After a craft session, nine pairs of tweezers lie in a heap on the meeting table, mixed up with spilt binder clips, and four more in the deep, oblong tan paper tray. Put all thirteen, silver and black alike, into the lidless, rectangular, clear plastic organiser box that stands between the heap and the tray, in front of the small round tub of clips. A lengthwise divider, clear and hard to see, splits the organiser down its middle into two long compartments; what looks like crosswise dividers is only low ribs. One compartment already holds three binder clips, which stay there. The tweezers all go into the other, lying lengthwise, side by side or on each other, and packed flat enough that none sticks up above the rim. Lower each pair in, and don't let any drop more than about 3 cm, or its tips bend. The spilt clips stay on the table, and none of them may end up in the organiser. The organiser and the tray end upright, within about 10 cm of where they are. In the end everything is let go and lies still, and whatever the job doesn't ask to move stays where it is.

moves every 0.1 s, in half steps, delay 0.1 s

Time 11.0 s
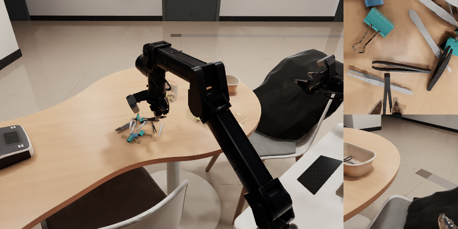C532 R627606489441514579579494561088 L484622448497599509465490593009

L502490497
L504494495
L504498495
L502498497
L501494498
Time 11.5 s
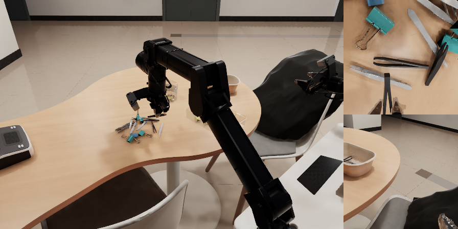C532 R627606489441514579579494561088 L484622448497600509465490593009

L501494498
L502496497
L502496497
L502496497
L501494498
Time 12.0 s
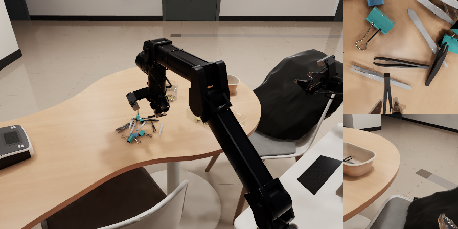C532 R627606489441514579579494561088 L484622448497600509465490593009

L501494498
L501492498
L502496497
L502496497
L502496497
L502496497
L501496498
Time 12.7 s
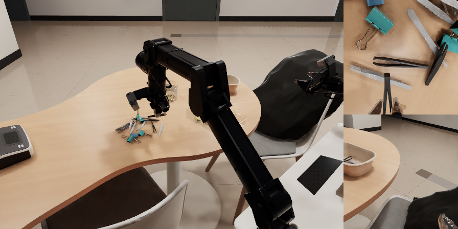C532 R627606489441514579579494561088 L484622448497600509466491593009

L501494498
L501494498
L501494498
L501494498
L529488502499514502492
L555482504496526502492
L573476510498536503492
L576478510498540503492
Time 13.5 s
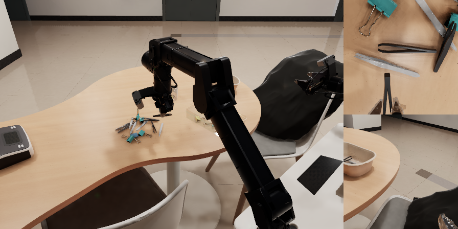C532 R627606489441514579579494561088 L491621448498600507475493597009

L545486504498526503492
L543488503498526503492
L556490502496530502492
L545488504499524502492
L554488506499528502492
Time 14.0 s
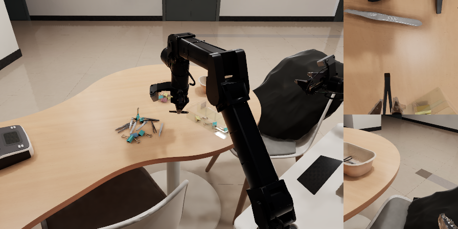C532 R627606489441514579579494561088 L506619450499600505500495600009

L560490503496532502492
L543490503499524502492
L553492503497526500492
L559492502497530500492
L546492500497524500492
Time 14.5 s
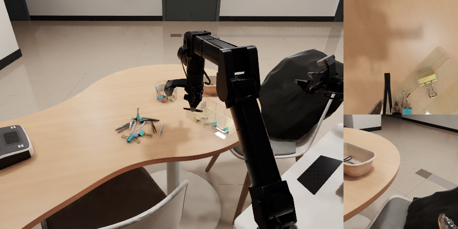C532 R627606489441514579579494561088 L518618452500600503521497598009

L554490501497528500492
L560490501497532500492
L546490500497524500492
L553492500497526500492
L559490502496530499492
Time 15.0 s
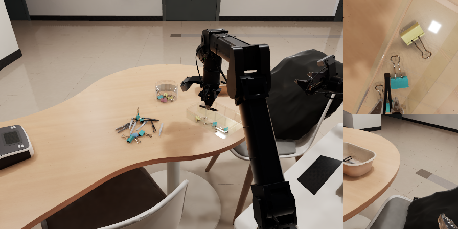C532 R627606489441514579579494561088 L532617453500600501543499590009

L544492501497524500492
L546496500496524499492
L541500499496522499492
L541500499496522499492
L536500499497518498492
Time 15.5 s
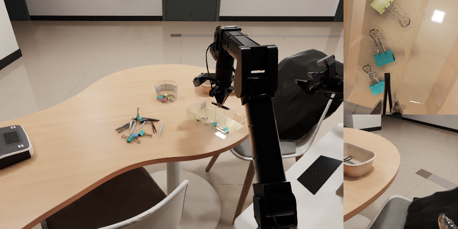C532 R627606489441514579579494561088 L544616455501600499560500580009

L527500498497514498492
L521500499497512500492
L518500499497510500492
L520500497498510499492
L517500498498510499492
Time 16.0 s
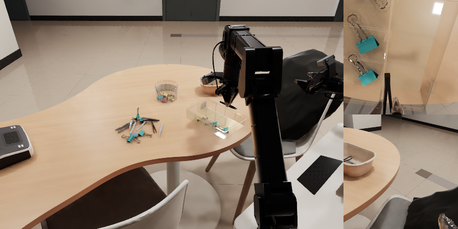C532 R627606489441514579579494561088 L549616455501600498567501574009

L514500498498508499492
L517498498497508500492
L514500498496506499492
L508502496
L502502494
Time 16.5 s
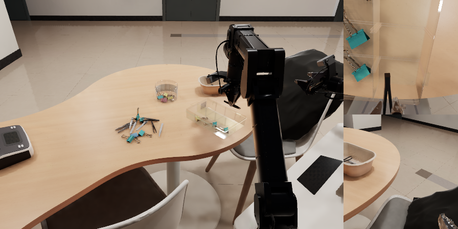C532 R627606489441514579579494561088 L552615456501600498571501571009

L501500496
hold
hold
hold
hold
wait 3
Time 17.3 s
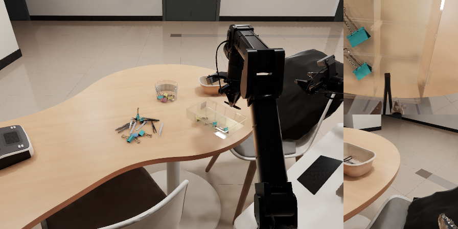C532 R627606489441514579579494561088 L552615455501600496571502570009

hold
L499522504497504508492
L498546509492506514492
L500560507488508516492
L499554504489506514492
L496540505492504511492
L495532504497502508492
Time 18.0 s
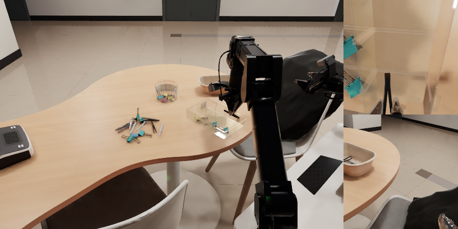C532 R627606489441514579579494561088 L553626456493599489574513566009

L496528499
L498522503
L498512506
L498506503
L498506503
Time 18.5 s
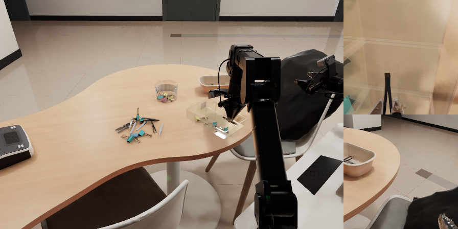C532 R627606489441514579579494561088 L553633456492599486574516566009

L498506503
L498508503
L498504503
L496498505
L496496505
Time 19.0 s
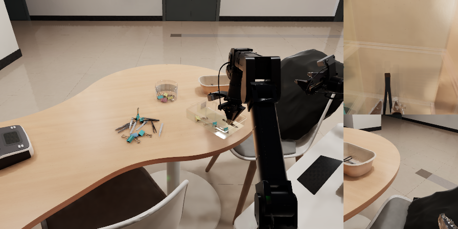C532 R627606489441514579579494561088 L553635456492599486574515566009

L498496503
L498498503
L498498503
L496496505
L496498505
L498498503
L498496503
L498496503
L498496503
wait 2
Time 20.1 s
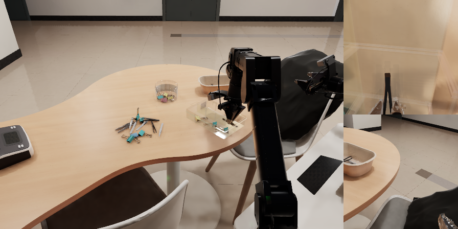C532 R627606489441514579579494561088 L553635456492599488574515566009

hold
L497500500500500503514
L498500499500500500507
L498468499
L500436500503500500500
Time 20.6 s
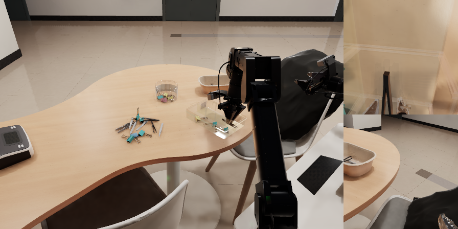C532 R627606489441514579579494561088 L553633457491599488574515566016

L487422497509488504504
L474428495512476507500
L449448501514466511500
L428468505514462511500
L446486504507474508500
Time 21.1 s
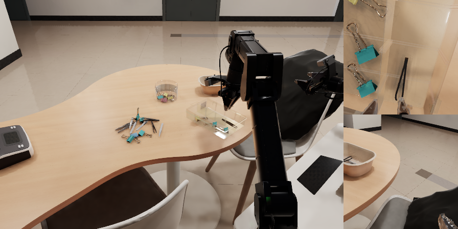C532 R627606489441514579579494561088 L545620457487599495561512578019

L447494507507474508500
L441498508508468509500
L451504505505474506500
L440504507508472509500
L433504509511468508500
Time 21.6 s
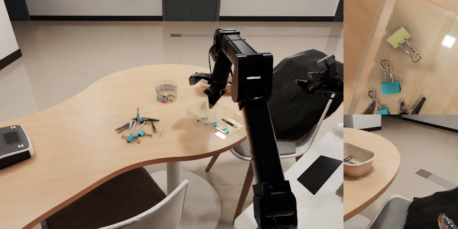C532 R627606489441514579579494561088 L533618458483598496545511589019

L450502510510476507500
L443500509511474506500
L434502510512468507500
L451504508511476506500
L442502506512474507500
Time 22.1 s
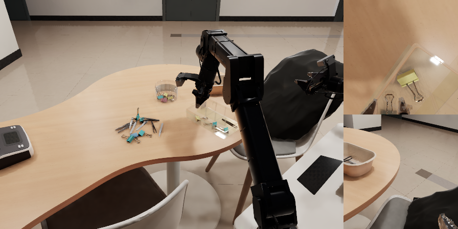C532 R627606489441514579579494561088 L520619459479598500525506597019

L436500511517468508500
L452494511514476508500
L441498508514474508500
L434502510515470507500
L452504511514476505500
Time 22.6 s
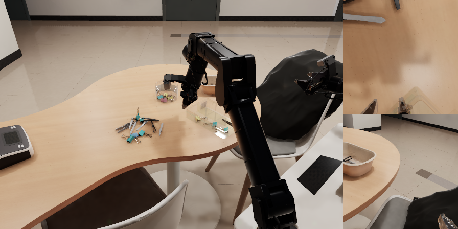C532 R627606489441514579579494561088 L507619461473596505502496600019

L448510506512476504500
L453510509512478504500
L454508510514478505500
L464508505509484504500
L470506507508486503500
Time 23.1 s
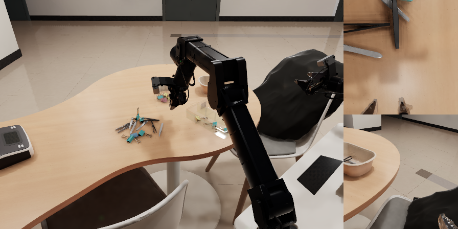C532 R627606489441514579579494561088 L497621461470595507487488599019

L472506507508488503500
L476508505506488502500
L479506504506490502500
L479504504506490502500
L479504504506490502500
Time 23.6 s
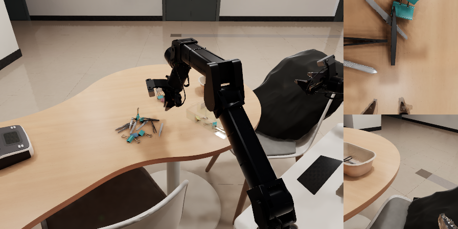C532 R627606489441514579579494561088 L492623462468594509479484596019

L479506504505492504500
L482504504505492504500
L486502505505494504500
L493504502
L494502501
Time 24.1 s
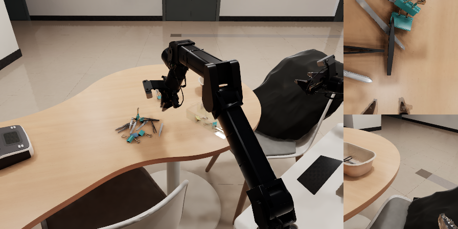C532 R627606489441514579579494561088 L490624462467594510476482595019

L493496502
L493492502
L493492502
L494494501
L494494501
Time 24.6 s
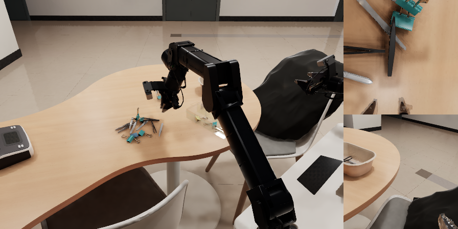C532 R627606489441514579579494561088 L490624462467594510475482595019

L494494501
L493494502
L493494502
L496494502
L496496502
L496496502
L484510501501500498500
L472526501504500495500
L466538502505502494500
L469544501503502492500
L481540505502504494500
L490536507
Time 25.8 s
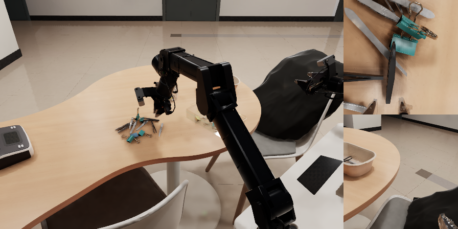C532 R627606489441514579579494561088 L483630461470595511473481594019

L495528506
L498524506
L499516504
L499508504
L500506503500500500481
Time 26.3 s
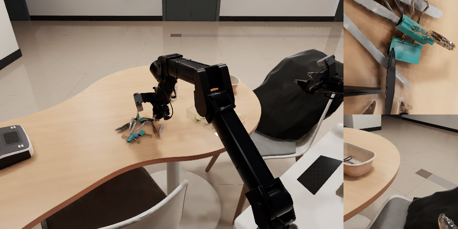C532 R627606489441514579579494561088 L482635461471595512475481595019

L500504503500500500481
L499504502500500500493
L500506500500500500495
L500504500500500500495
L500504500500500500495
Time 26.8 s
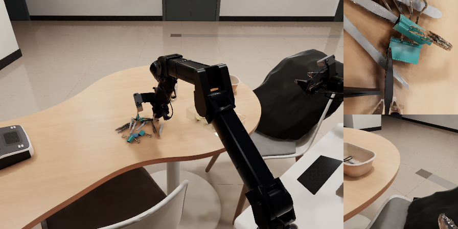C532 R627606489441514579579494561088 L482635462471595512475480595006

L503490500
L506476499
L514458498
L522448497
L530444497
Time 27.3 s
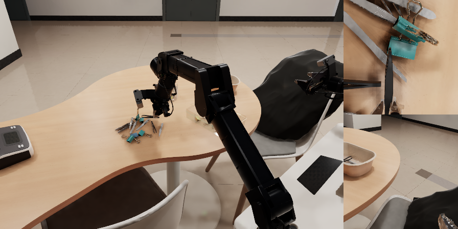C532 R627606489441514579579494561088 L483631461471595511475481595006

L530440497504500501495
L517460498
L506482499
hold
hold
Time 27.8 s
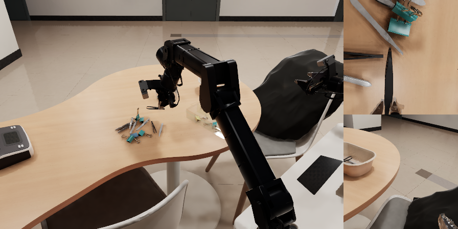C532 R627606489441514579579494561088 L487623461471595512475480595006

L497494500
L497494500
L499494502
L499494502
L497496500
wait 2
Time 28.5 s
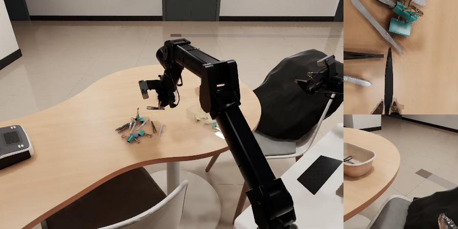C532 R627606489441514579579494561088 L487622461471595513475480595006

L530490497497512498495
L558482494491526496495
L577476498490536493495
L584480499492538491495
L559492495493528492495
L556496495493526492495
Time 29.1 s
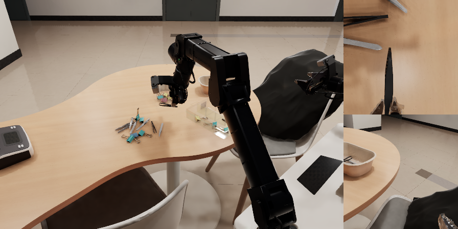C532 R627606489441514579579494561088 L501619460477597512494486599006

L566498493493532492495
L558498494495526494495
L563496500496528495495
L568498499495532494495
L552498497498526493495
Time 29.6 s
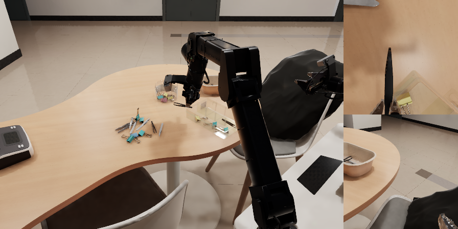C532 R627606489441514579579494561088 L514618459484598511514492599006

L561498496496528492495
L568498497496532492495
L555498497498528493495
L564498496499530492495
L569498495499532492495
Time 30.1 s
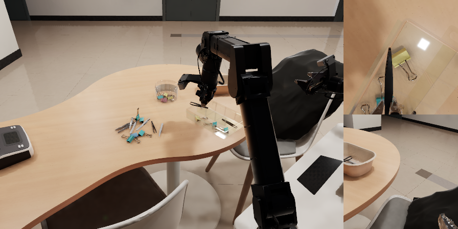C532 R627606489441514579579494561088 L529618457493599510537493593006

L555498497499526494495
L561498499499528492495
L570498498499532492495
L555500494499526492495
L563500493500530490495
